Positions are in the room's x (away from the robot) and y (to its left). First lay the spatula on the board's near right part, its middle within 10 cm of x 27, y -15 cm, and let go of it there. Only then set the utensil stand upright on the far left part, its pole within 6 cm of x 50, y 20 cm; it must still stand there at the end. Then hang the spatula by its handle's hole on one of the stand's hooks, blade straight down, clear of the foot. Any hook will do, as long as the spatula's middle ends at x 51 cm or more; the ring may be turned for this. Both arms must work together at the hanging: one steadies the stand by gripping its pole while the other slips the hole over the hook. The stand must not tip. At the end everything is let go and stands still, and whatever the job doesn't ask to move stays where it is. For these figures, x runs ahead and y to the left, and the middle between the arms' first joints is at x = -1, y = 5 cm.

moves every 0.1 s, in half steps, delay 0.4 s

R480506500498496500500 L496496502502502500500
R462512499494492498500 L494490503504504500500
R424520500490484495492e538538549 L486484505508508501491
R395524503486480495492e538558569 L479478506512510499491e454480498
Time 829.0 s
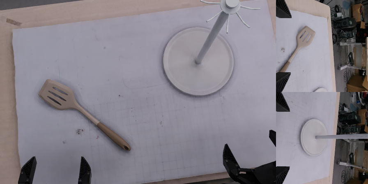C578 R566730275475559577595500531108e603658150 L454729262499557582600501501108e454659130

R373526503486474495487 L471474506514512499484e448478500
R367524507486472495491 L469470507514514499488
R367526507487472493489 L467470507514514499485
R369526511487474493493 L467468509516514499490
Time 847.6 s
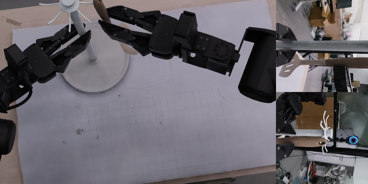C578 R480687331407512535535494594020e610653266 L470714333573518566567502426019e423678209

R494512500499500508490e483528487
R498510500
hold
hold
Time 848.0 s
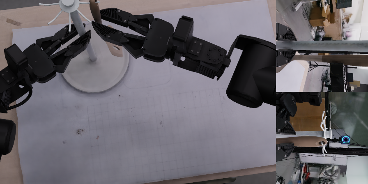C578 R477688330406501535535499594020e605659265 L470714333573518566567502426019e423678209

hold
hold
hold
hold
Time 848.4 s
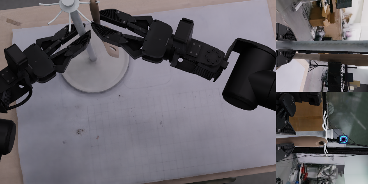C578 R476689330406501535535500594020e604661264 L470714333573518566567502426019e423678209

hold
R500502500500500500520
R500502500500500500520
R500502500498500500518
R500502500498500500508
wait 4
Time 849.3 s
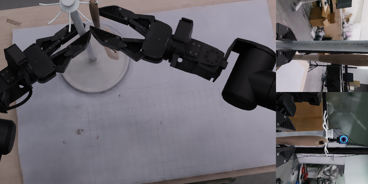C578 R476689330406501535535501594039e604661264 L470714333573518566567502426019e423678209

R517500493500500500509
R533500487500500500509
R558502479500504498522 L500500500500500500514
R569504470499506494518 L500500500500500500509
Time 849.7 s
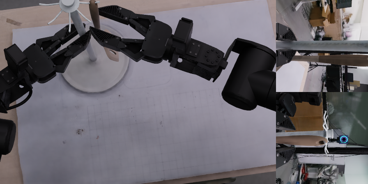C578 R476689330406501535535501594039e605661263 L470714333573518566567502426019e423678209

R582504459497510490524 L500500500500500500520
R588504451495514486516 L500496502500500498514
R570504456495510490515 L485494493502498498516
R549504468497506494508e547482464 L469492483502498500510
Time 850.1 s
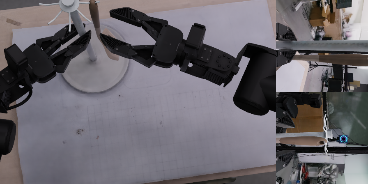C578 R486689326407502537537500593059e613658260 L470715333573518566567502426026e423678209

R523504486498504496500e522496478 L451494464500498500512
R510502497 L444490453502496500508
L435496436500490500515
R504502502 L432496424500484498512
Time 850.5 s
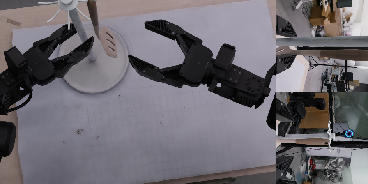C578 R499689318410510543543500590078e626652254 L468716330573518566567501425044e421677206

R504502502 L447498437500486498512
L466500455498492500507
L482494480
L490492495
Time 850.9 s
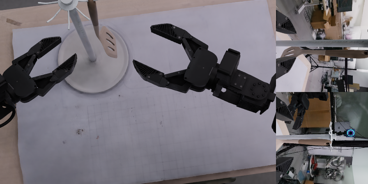C578 R500689318411510543544500590079e628652252 L456715318569517570571501430058e415674195

L498490504
L496490506
L496490506
L496490506
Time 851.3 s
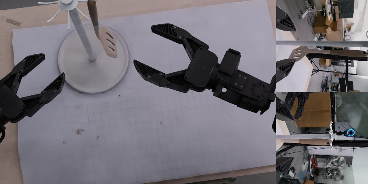C578 R500690318411511544544500590079e628652252 L452716312567519572574499432064e412671187

L496492504
L498494504
L500496502
hold
hold
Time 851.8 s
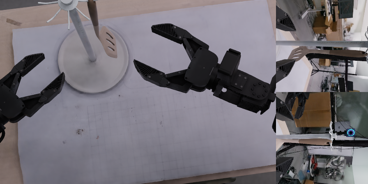C578 R501690318411511544544500590079e628652252 L452715312566518573574500432065e412671187

hold
hold
hold
hold
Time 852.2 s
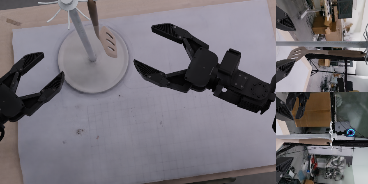C578 R501690318411511544544500590079e628652252 L452715312566518573574500433065e412671187

hold
hold
hold
hold
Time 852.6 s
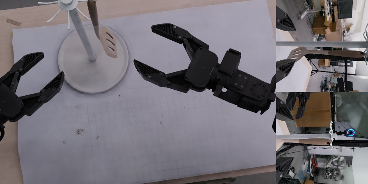C578 R501690318411511544544500590079e628652252 L452714312566518573574500433065e412671187

hold
hold
hold
hold
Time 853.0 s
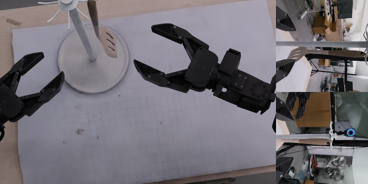C578 R501690318411511544544500590079e628652252 L452715312566518573574500433065e412671187

done
